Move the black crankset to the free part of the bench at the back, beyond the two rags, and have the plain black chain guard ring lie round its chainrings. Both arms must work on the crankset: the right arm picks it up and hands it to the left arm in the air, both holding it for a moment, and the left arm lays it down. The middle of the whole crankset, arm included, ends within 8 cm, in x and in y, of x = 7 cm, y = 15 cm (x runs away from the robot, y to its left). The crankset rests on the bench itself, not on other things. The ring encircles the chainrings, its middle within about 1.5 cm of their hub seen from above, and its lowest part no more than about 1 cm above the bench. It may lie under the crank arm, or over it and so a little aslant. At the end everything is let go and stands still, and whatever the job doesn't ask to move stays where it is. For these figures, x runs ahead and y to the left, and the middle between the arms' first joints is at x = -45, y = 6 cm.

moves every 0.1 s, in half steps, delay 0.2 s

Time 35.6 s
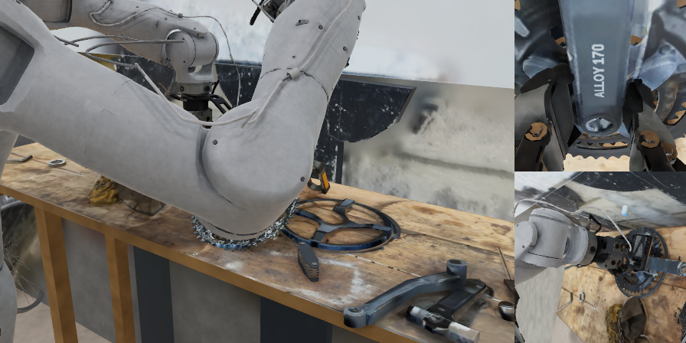C519 R509515482485529595558580485120e495540363 L464585520503600496439498421032e391495513

hold
L500502500500500500540
L500502500500500500540
L497502499500500500540
L497502499500500500540
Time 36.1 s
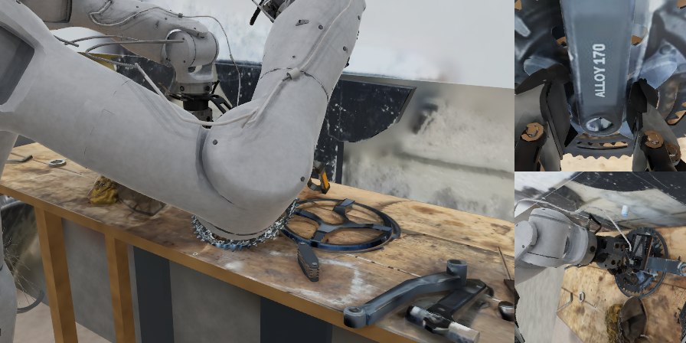C519 R509515482485529595558580485120e495540363 L464585521503600496439498421058e391495513

L500502500500500500527
L500502500500500500514
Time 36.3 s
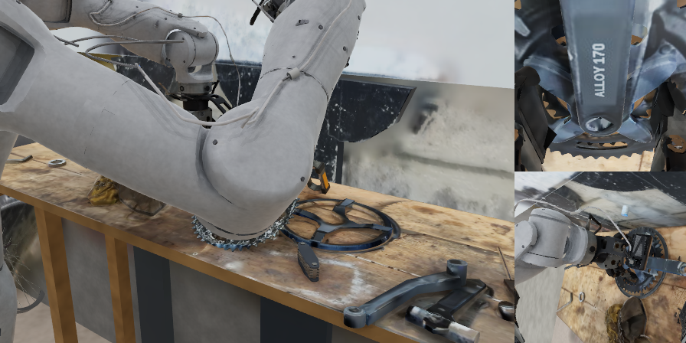C519 R509515482485529595558580485120e495540363 L464585520503600496439498421085e390495513

hold
hold
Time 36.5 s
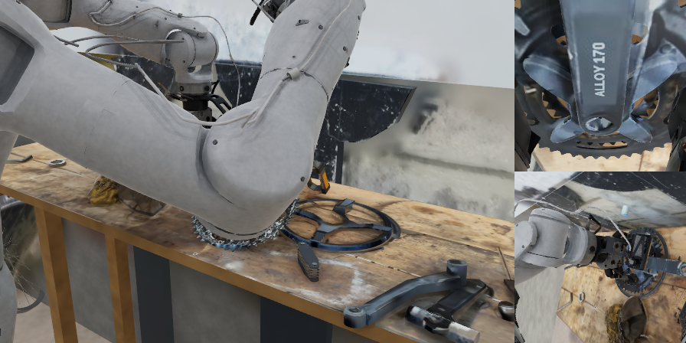C519 R509515482485529595558580485120e495540363 L464585521503600496439499421099e390495513

hold
hold
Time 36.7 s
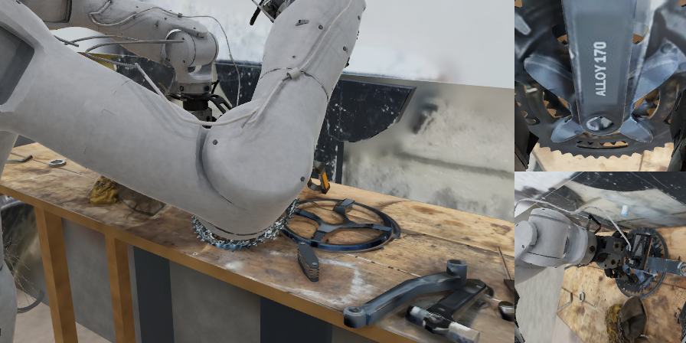C519 R509515482485529595558580485120e495540363 L464585520503600496439498421099e390495513

L500478500
L500454500
L501430504491498486500
L501422504483494474500
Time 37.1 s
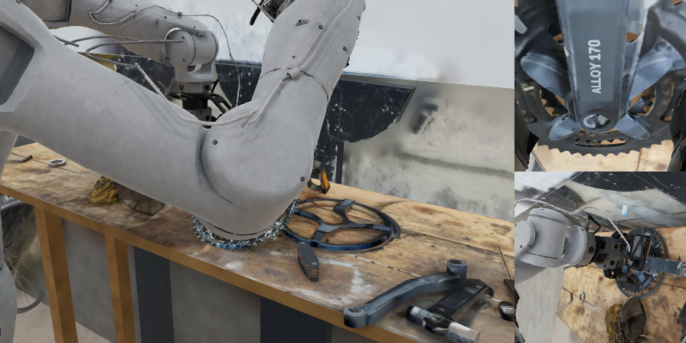C519 R509515482485529595558580485120e495540363 L464580520504600494439498421099e388492514

L496426508480492469500
L499434503478492469500e418498539
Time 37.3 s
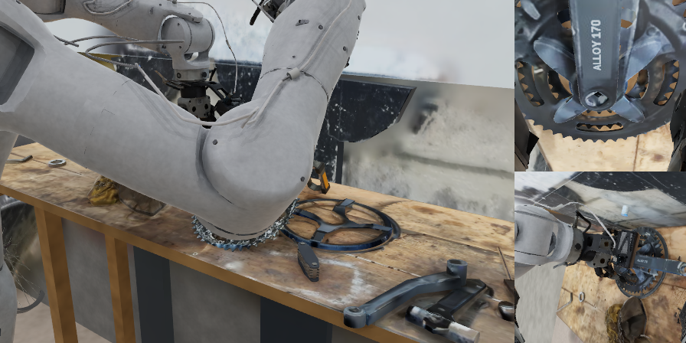C519 R509515482485529595558580485120e495540363 L464574521511599490440499420099e383490516

L497438505478492471500e420510534
L498442501478494469500
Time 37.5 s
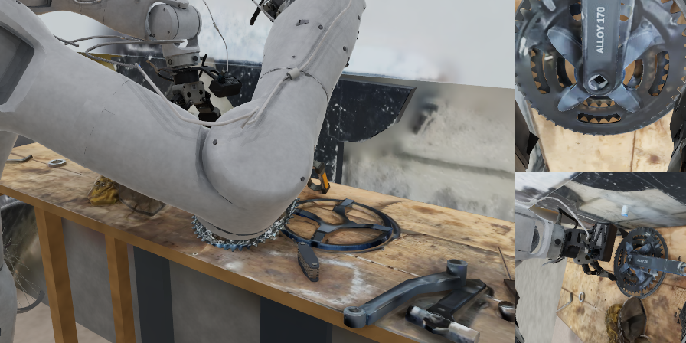C519 R509515482485529595558580485120e495540363 L464567521523596483443499418099e375489520

L496432501481494473500
L494422502484494476500
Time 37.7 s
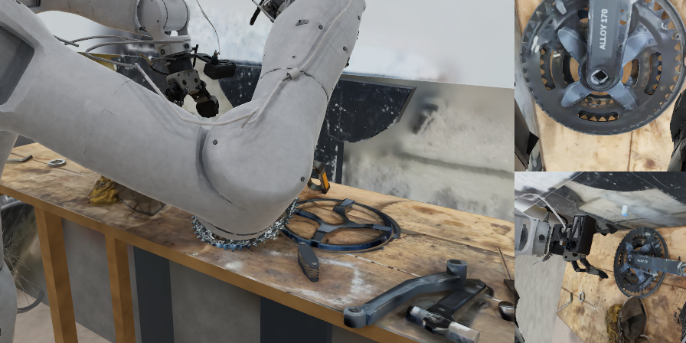C519 R509515482485529595558580485120e495540363 L464559521536590474445498417099e366490524

L501446502491498486500
L501480502
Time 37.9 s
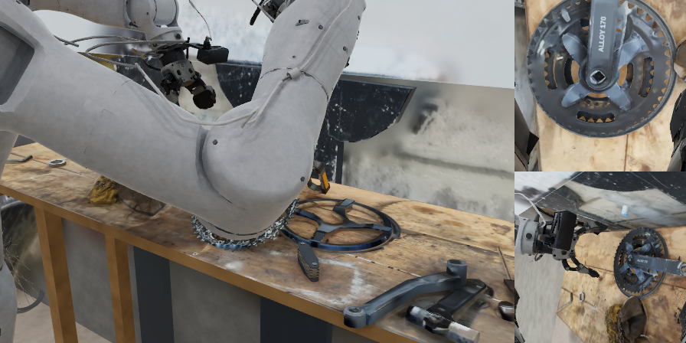C519 R509515482485529595558580485120e495540363 L463553521542586471446498416099e362489524

hold
hold
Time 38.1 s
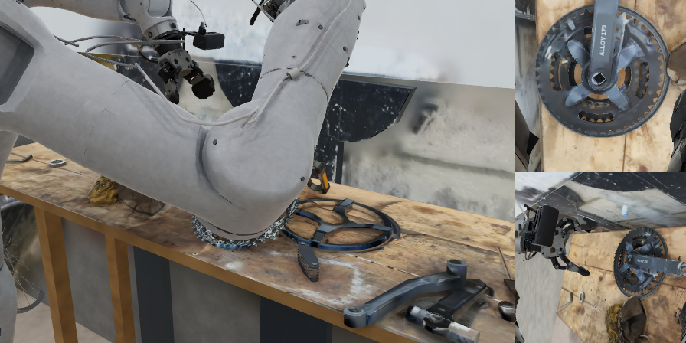C519 R509515482485529595558580485120e495540363 L463551521544585470446498416099e360489525

hold
hold
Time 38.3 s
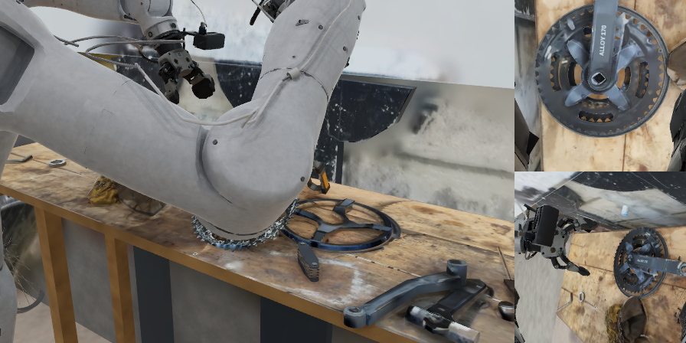C519 R509515482485529595558580485120e495540363 L463551521544585470446498416099e360489525

hold
hold
hold
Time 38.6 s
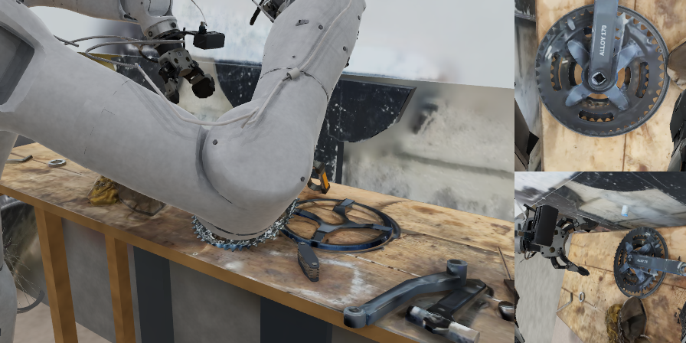C519 R509515482485529595558580485120e495540363 L463551521544585470446498416099e360489525

hold
hold
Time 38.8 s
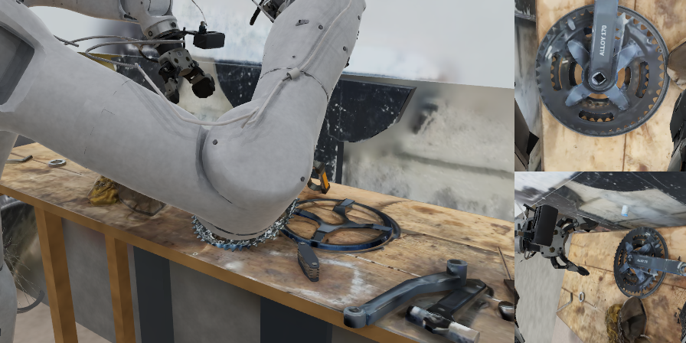C519 R509515482485529595558580485120e495540363 L463551521544585470446498416099e360489525

hold
hold
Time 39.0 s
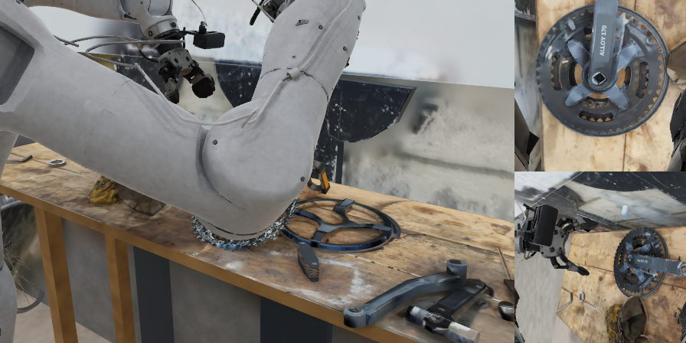C519 R509515482485529595558580485120e495540363 L463551521544585470446498416099e360489525

hold
hold
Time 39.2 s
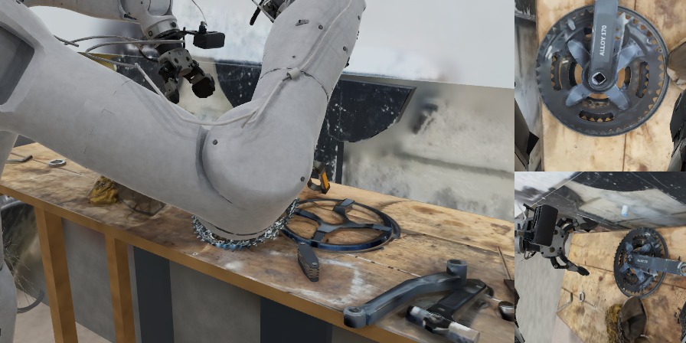C519 R509515482485529595558580485120e495540363 L463551521544585470446498416099e360489525

done
